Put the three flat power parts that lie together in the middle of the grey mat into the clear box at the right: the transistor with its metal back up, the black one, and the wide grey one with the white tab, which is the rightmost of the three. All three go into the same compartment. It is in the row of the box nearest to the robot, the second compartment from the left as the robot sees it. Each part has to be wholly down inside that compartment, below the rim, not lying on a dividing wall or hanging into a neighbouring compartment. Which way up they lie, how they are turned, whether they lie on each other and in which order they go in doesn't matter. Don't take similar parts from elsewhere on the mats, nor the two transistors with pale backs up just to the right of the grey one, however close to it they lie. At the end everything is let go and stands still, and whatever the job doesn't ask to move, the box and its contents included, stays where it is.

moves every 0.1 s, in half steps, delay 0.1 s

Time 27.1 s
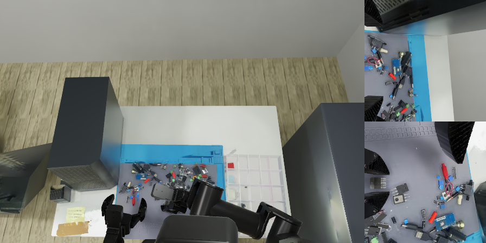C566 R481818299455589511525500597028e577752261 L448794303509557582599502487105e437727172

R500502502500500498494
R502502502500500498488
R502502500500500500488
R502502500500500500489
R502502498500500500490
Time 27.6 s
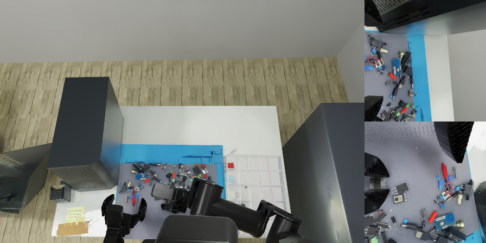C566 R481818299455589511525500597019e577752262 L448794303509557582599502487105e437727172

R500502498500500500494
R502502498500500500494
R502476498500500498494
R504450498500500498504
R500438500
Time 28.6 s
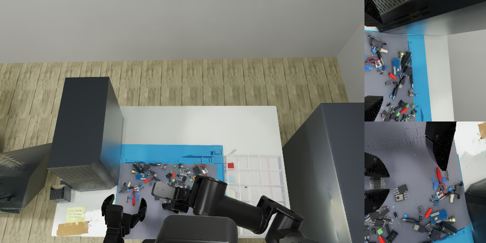C566 R482807298456589511524500597019e578751264 L448794303509557582599502487105e437727172

hold
hold
hold
R529496491
R559490482
R559488484
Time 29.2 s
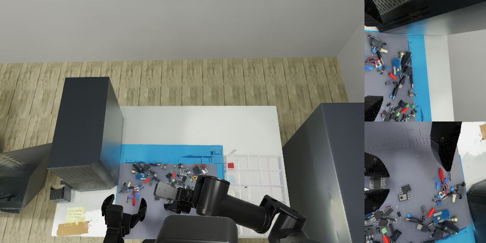C566 R486806297456589511524500597019e581750264 L448794303509557582599502487105e437727172

R557486484
R563484482
R566486477
R542490482
R544490482
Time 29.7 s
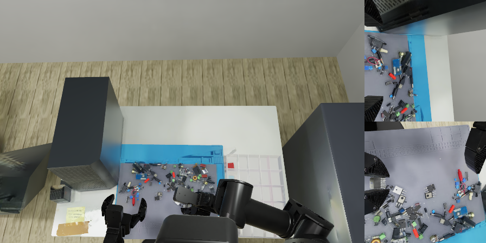C566 R502803293456589512525499597019e597746259 L448794303509557582599502487105e437727172

R556486478
R568488477
R545492484
R544492482498498498500e552460493
R556490476498496496500e562446496
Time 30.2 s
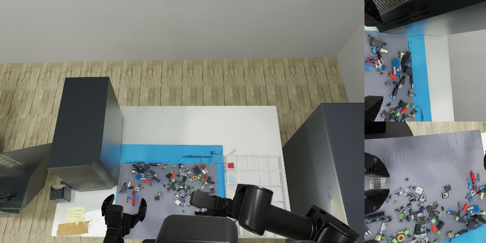C566 R515800288456589510524500597019e611739253 L448794303509557582599502487105e437727172

R573490489503496494500
R547492487
R546494481499494492500
R558492478497490490500
R568492479497488488500e545428508
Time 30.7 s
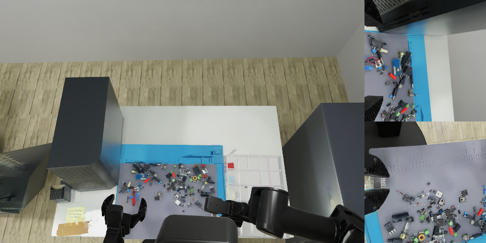C566 R530798283461592508520500598019e623726252 L448794303509557582599502487105e437727172

R547496485499492490500e529448509
R547496485499492490500
R558494480499490490500
R570494479499488488500
R546496481499492492500
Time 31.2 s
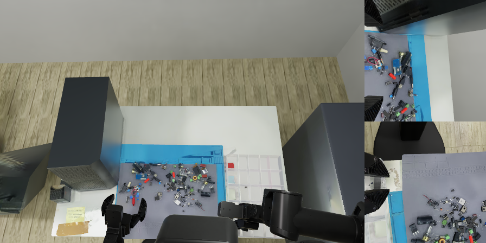C566 R545797279469595504511499599019e632711251 L448794303509557582599502487105e437727172

R542500482499492490500
R546504481499490490500
R546506479497492490500
R538504480497494492500
R523502488498494496500
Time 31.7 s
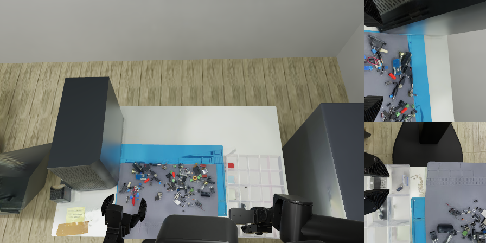C566 R557797275478597502504499600019e636701248 L448794303509557582599502487105e437727172

R513510491
R508518495
R507520493
R505516493
R506516495
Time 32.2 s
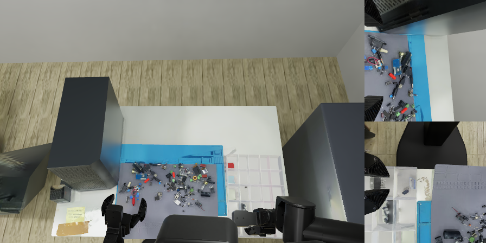C566 R560800274479598500502500600019e637699246 L448794303509557582599502487105e437727172

R506516495
R506516495
R504510496
R502504496
hold
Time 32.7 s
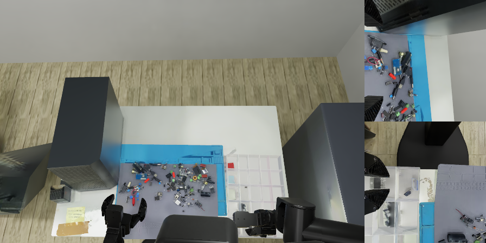C566 R562803274479598500502500600019e637700245 L448794303509557582599502487105e437727172

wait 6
R498514502500502500500
R496526504500504500500
R496528502500504500500
R498518498
R498514496
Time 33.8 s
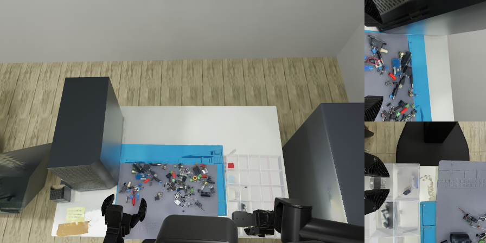C566 R561808274479598501504500600019e636702246 L448794303509557582599502487105e437727172

R498514500
R498516500
R500516498
R500516498
R500512498
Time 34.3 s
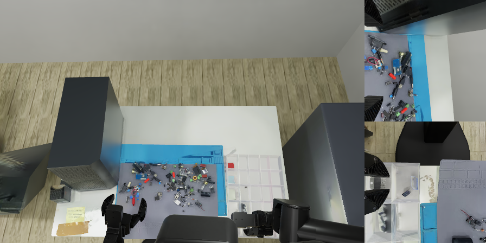C566 R561811274479598501504500600019e636704246 L448794303509557582599502487105e437727172

R498506500500502500514
hold
hold
R500500500500500500494
R500500500500500500492
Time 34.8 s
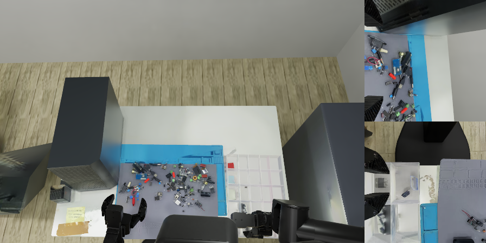C566 R561812274479598501505500600031e636705246 L448794303509557582599502487105e437727172

R500500500500500500493
hold
hold
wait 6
R500464500
R498430500
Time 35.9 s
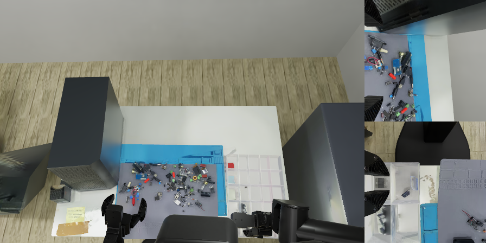C566 R561811274479598501505500600023e635706247 L448794303509557582599502487105e437727172

R469424515500498502500
R444432524502496502500
R427460529504494504500
R422488528503494506500
R424502524500494504500
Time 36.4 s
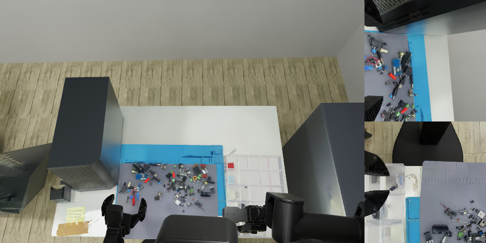C566 R551798277478598500503500600023e632710253 L448794303509557582599502487105e437727172

R457502514
R455502514
R444506520500498502500
R426504521498494504500e441540556
R459502512
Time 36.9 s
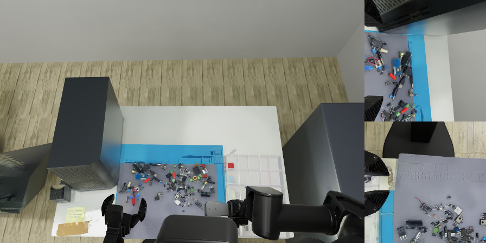C566 R536799281476597499500501600023e620723264 L448794303509557582599502487105e437727172

R458500520502498502500
R444504522
R432504529502496502500
R461500530
R459502514
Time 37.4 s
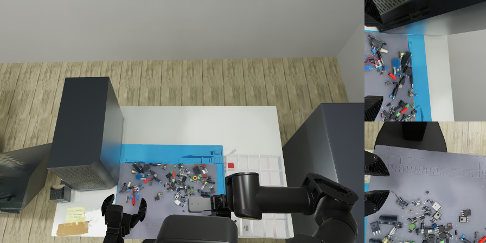C566 R523800286475597499497500600023e608726278 L448794303509557582599502487105e437727172

R443506516500496502500
R430504527
R461502514
R457502512498496502500
R444506522e451488537
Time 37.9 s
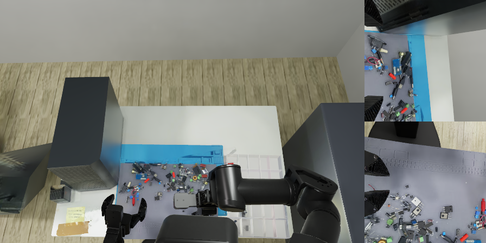C566 R510801289473596498494500600023e596728285 L448794303509557582599502487105e437727172

R432506523500496502500
R462502518
R461502514500496500500
R443506518500496502500e449478535
R430504521e441472538
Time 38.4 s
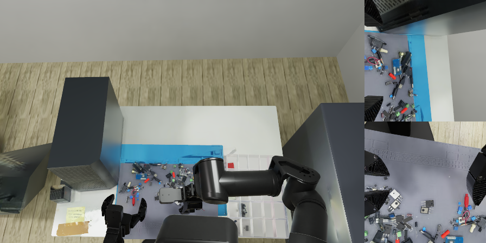C566 R496802293471596497491501600023e585726292 L448794303509557582599502487105e437727172

R466504519
R462504518502496500504
R444508520500496502500
R430508521500496502500
R463506514e464476518
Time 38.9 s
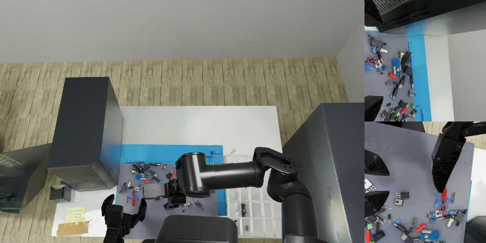C566 R482804298470595496489500599026e573722298 L448794303509557582599502487105e437727172

R467516511500498500500e467478515
R464528522
R461528514500496500500
R469522511
R481514508
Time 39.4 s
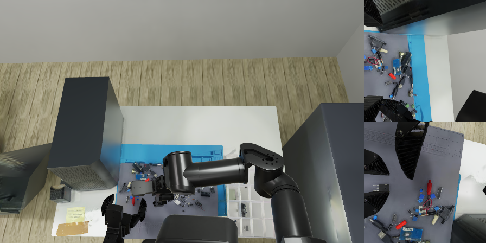C566 R471809301469595495487500599027e563719300 L448794303509557582599502487105e437727172

R488514503500500500494
R490518503500500500494
R492518501500500500494
R492514501
R492514501
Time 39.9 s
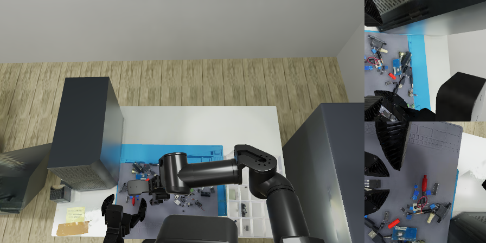C566 R468812303469595496487500599021e559720299 L448794303509557582599502487105e437727172

R492514501
R494514499
R496510498
R498506498
Re499510494
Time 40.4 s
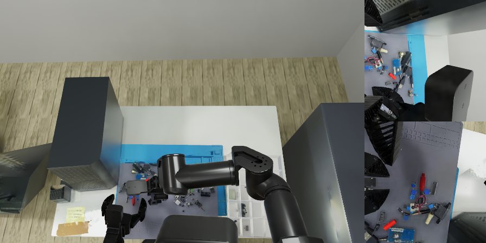C566 R467815303469595496487500599020e557721298 L448794303509557582599502487105e437727172

Re499508494
R499500494
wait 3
R500502498
R502506496
R502510498
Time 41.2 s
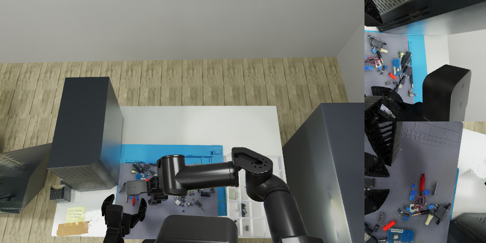C566 R466816303469595496487500599020e557722298 L448794303509557582599502487105e437727172

R502512500
R500510502
R500510500
R508506499
R518504500
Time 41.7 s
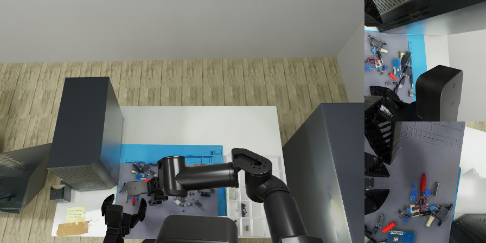C566 R467818303469595496487500599020e557723297 L448794303509557582599502487105e437727172

R520502502
R516500502e518510494
R512500503e514510495
R512502497
R514502501
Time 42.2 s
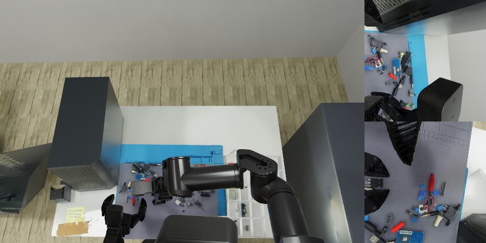C566 R471818303469595496487500599020e561724297 L448794303509557582599502487105e437727172

R514500501
R510500501
R504502502
hold
hold
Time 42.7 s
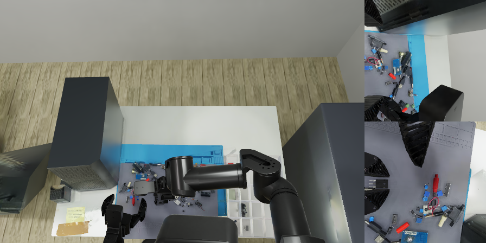C566 R473818303469595496487500599020e563724297 L448794303509557582599502487105e437727172

R502500502500498500494
R502500502500498500494
R502500502500500498490
R500500502500500498492
R500500502500500500494
R502500502502500500495
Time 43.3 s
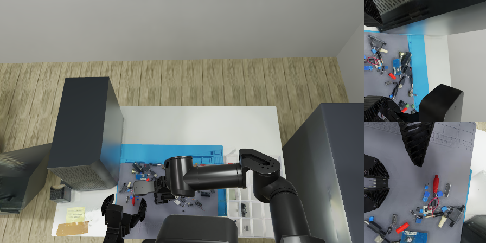C566 R473818303469595495486500599015e563724297 L448794303509557582599502487105e437727172

R502500500502500500495
R502474498500500500504
R504448498
R504442504
R508450501
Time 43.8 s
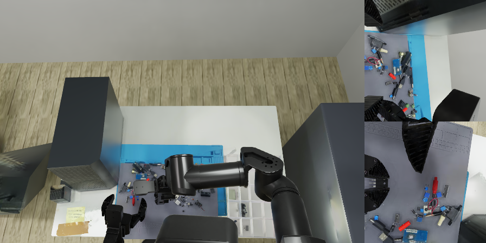C566 R474812303470595495486501599015e564722298 L448794303509557582599502487105e437727172

R506472501
R498488502
hold
hold
R527492491
R557488482
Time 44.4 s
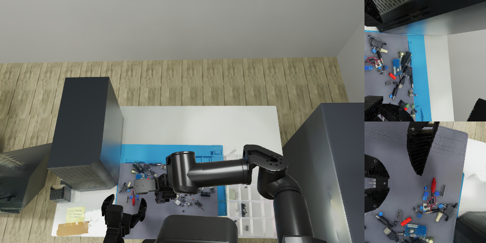C566 R476807302469595496486500599015e567721299 L448794303509557582599502487105e437727172

R555490483
R552488481
R560486478
R568488477
R543490484e542478500
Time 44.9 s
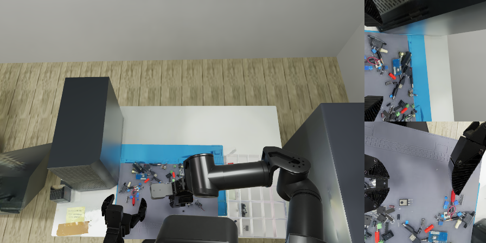C566 R491804298469595496486500599015e582720297 L448794303509557582599502487105e437727172

R543490484e542474500
R557486486
R570488479
R543492486
R543492486
